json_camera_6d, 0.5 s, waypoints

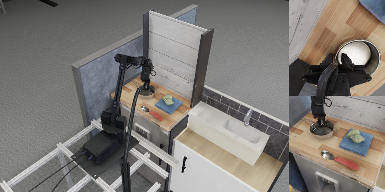R 17 -53 1441, 0 77 63, -13 63 -77, 23. Camera 902, 0 -77 -64
{"arm": {"position": [0.017, -0.053, 1.441], "rotation": [0.992, 0.082, -0.095, -0.125, 0.630, -0.767], "gripper": 0.023}}

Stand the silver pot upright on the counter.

{"arm": {"position": [0.015, -0.110, 1.395], "rotation": [0.993, 0.079, -0.090, -0.120, 0.637, -0.762], "gripper": 0.056}}
